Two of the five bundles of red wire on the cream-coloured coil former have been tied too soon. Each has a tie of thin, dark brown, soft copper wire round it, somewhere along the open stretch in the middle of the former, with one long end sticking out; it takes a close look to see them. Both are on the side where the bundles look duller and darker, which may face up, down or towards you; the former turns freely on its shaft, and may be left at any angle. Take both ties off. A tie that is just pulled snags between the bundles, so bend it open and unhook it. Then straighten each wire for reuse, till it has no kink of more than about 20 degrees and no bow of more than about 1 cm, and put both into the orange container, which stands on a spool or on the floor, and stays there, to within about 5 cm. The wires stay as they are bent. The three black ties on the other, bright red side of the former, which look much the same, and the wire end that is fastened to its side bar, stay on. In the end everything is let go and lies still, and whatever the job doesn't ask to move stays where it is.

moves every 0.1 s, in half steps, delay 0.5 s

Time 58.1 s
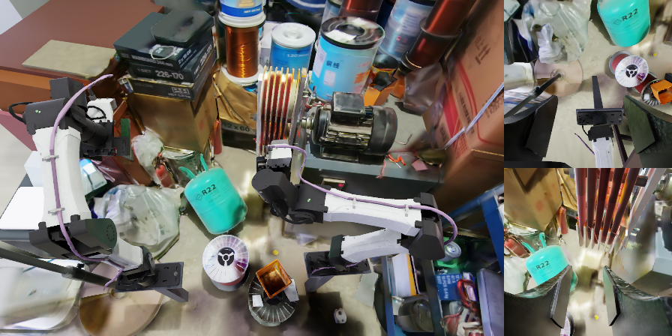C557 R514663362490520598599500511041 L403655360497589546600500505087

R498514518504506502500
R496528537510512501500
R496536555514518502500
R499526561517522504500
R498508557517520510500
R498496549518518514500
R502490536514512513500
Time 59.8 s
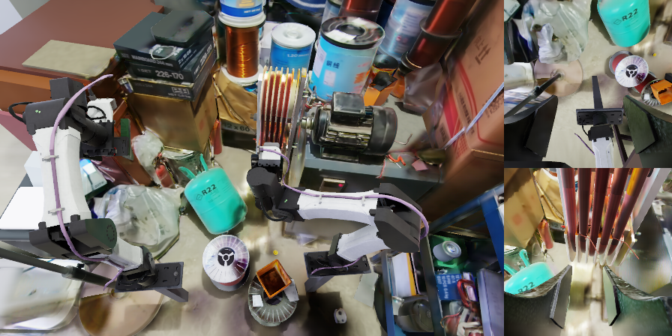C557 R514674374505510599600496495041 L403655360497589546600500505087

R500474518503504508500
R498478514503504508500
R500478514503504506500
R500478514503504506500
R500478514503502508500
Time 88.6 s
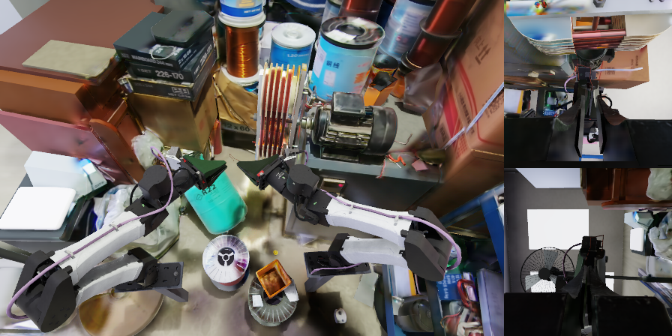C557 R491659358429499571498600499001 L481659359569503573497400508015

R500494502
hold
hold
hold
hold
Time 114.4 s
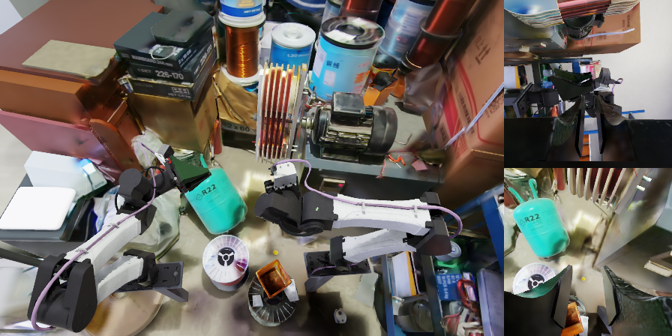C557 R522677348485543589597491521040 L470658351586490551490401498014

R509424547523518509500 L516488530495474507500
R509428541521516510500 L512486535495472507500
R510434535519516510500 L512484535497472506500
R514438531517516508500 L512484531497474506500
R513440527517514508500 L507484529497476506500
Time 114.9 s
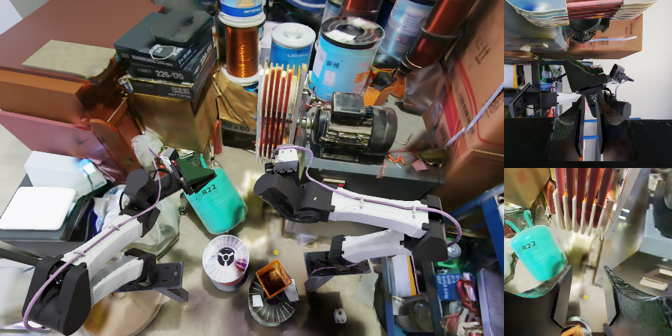C557 R522670358493533594599494509040 L474660351584495555490401505014

R513444525515514508500 L505482528498478504500
R515446522515514508500 L505482526498478504500
R515448522513514507500 L509482523498480504500
R514448520513512507500 L506484521498482504500
R514450517513512507500 L502482520500486504500
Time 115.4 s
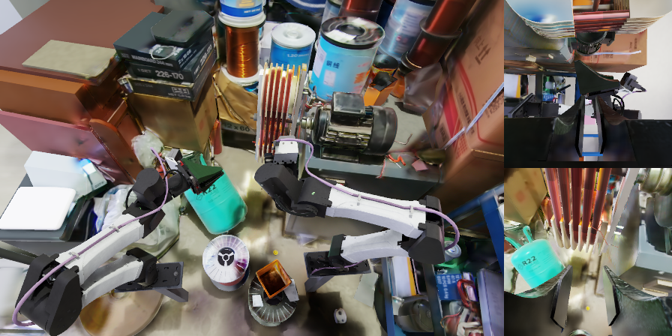C557 R522665364497527596600496504040 L479661354578500563494400508014

R516454512511510507500 L498486518500488502500
R515456510511510507500 L498486514500492502500
R515458510511510505500 L499484512500494502500
R515458510511510505500 L501484510
R515464508509508505500 L501486508
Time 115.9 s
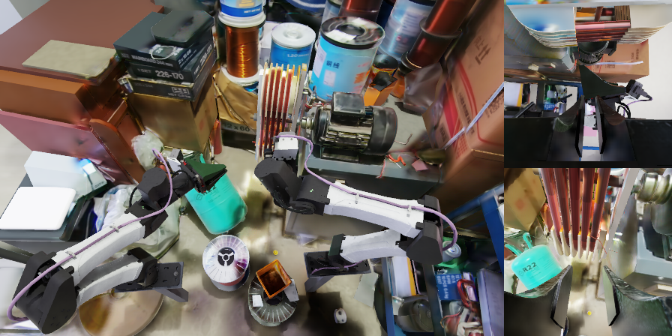C557 R522663366499524597600497502040 L481661356572503569496400509014

R511476505504506504500 L500496504
R508486501
R506492499
R504500498
R504504498
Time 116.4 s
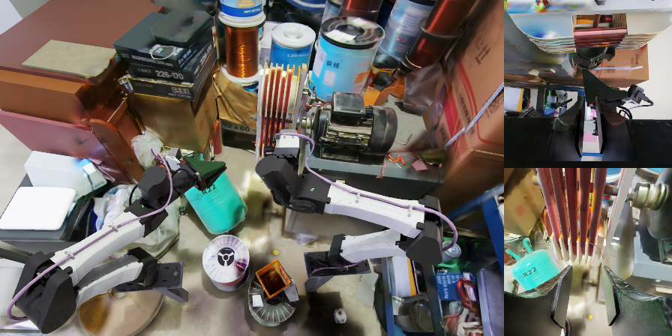C557 R522660367501521598600498499040 L480659358570503572496400508014

R504504498
R504502498
R502504498
R500504498
R500504498
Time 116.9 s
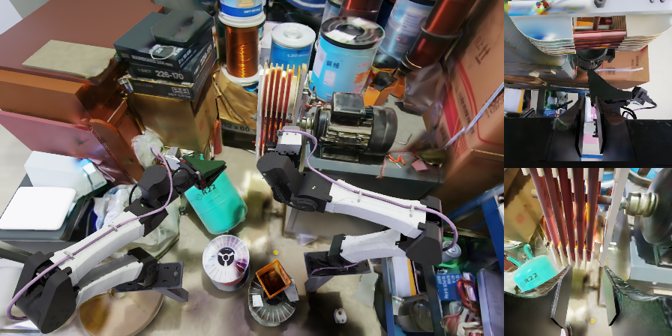C557 R523657368503519598600500497040 L480659358569504572497400509014

hold
hold
hold
hold
hold
hold
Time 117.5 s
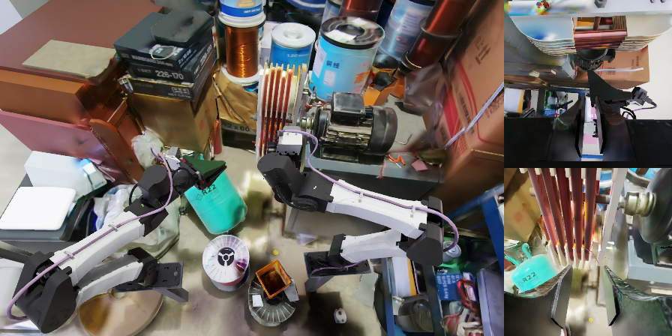C557 R524657368503520598600498497040 L480659359569504572497400509014

R500514502504500504500
R503530506509500505500
R505546509513500507500
R505550511515500506500
R504538514515502508500
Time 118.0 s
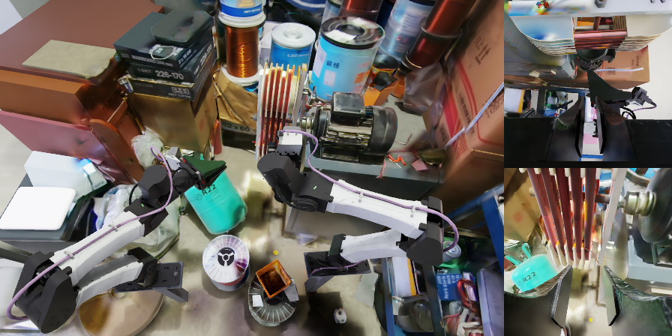C557 R524657368504520598600499497040 L480659359569504572497400509014

R499518512513502509500
R500504518511506505500
R505498522506508501500
R507506523504510498500
R504512518501508494500
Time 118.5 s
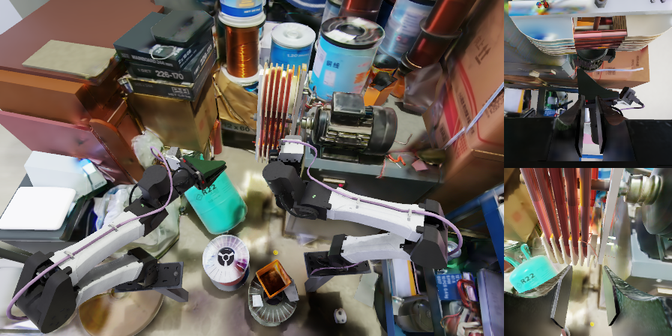C557 R525665368503516599600500497040 L480659359569504572497400509014

R500512518499506494500
R500510518499506494500
R500508520499508494500
R498504518500506496500
R498498516
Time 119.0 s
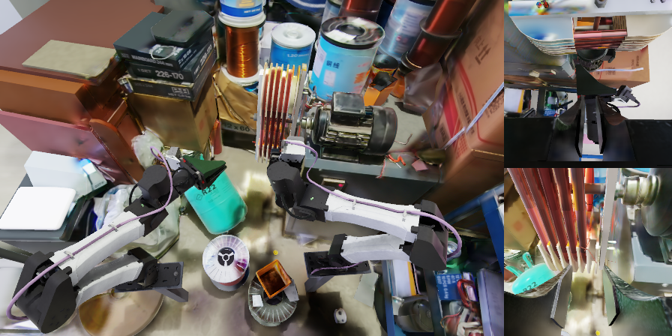C557 R526666371505512599600505494040 L480659359569504572497400509014

R497498512
R495500511
R493500509
R495500507
R495500507
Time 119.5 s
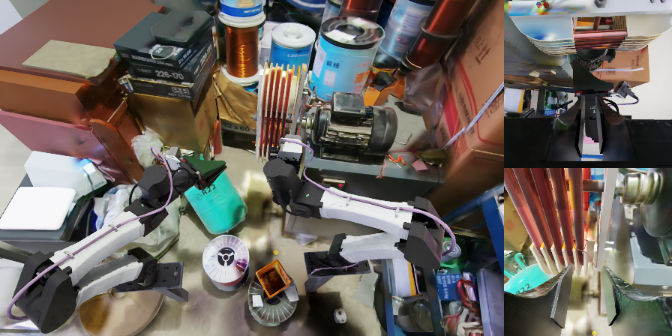C557 R526667373509513599600502491040 L480659359569504572497400509014

R495500507
R495498507
R494498505
R496496502
hold
hold
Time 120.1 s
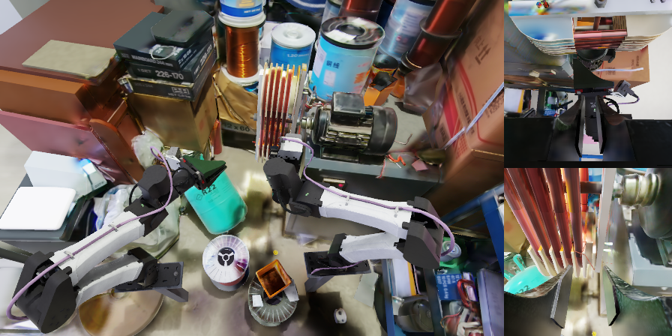C557 R527667374510513599599501490040 L480659359569504572497400509014

hold
hold
R500502500500500498460
R500502500500500498460
R500502500500500500480
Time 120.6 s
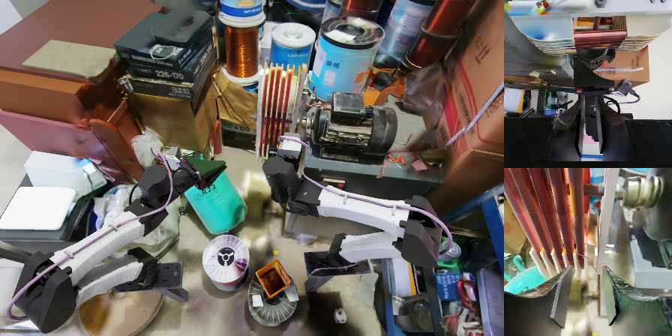C557 R526667375510513599599501490040 L480659359569504572497400509014

hold
hold
hold
R502496500
R502490502502502502500
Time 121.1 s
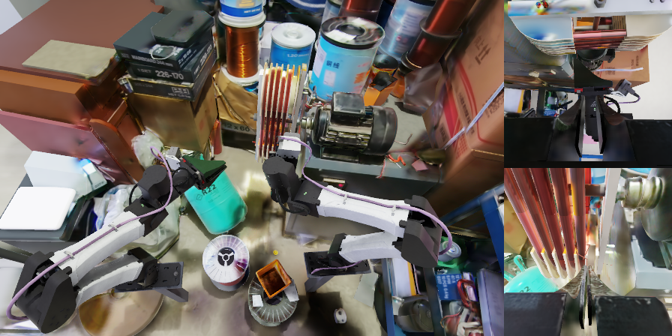C557 R526667375510513599599501490001 L480659359569504572497400509014

R502480504503504506500
R505470506505504507500
R505462506505504509500
R505464506505504509500
R504464504505502509500
R504468502505502509500
R500478496505500507500
R495482493503498506500
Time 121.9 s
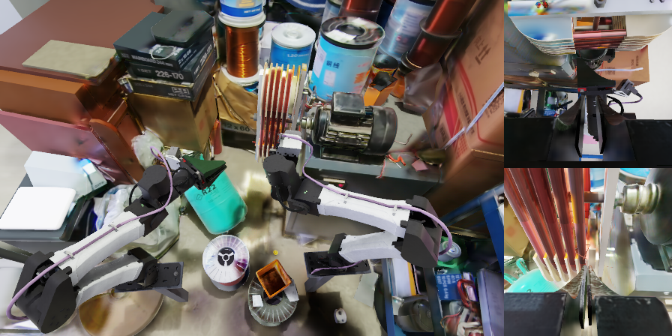C557 R526664376511511599599504489001 L480659359569504572497400508014

R488484487503494506500
R484484486503492506500
R486488485502492504500
R482488484502492504500
R478488480502490504500
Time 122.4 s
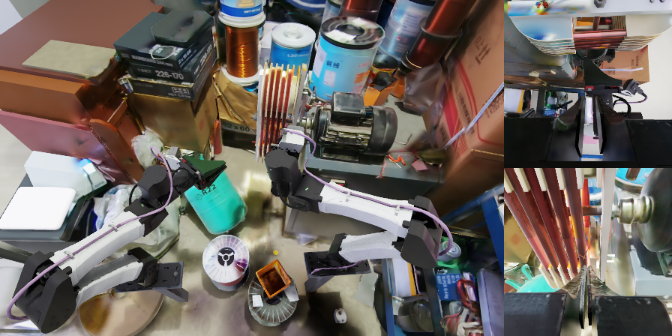C557 R526660377512510599599507488001 L480659359569504572497400508014

R478488480503490506500
R480488480503488506500
R481488478501488506500
R484488480501488506500
R486488482501490506500
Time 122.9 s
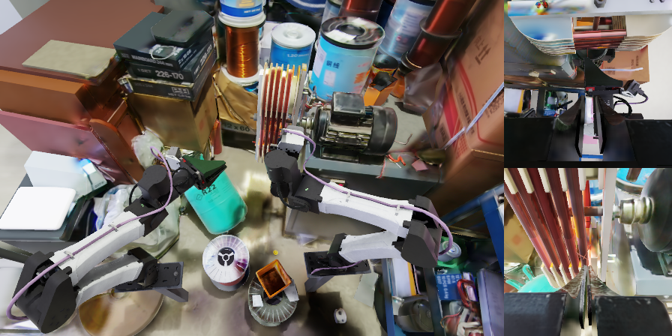C557 R525660376511509599599507488001 L480659359569504572497400508014

R490488485501490506500
R490490485501490506500
R490490485501492506500
R490490485501492506500
R490492487500492504500
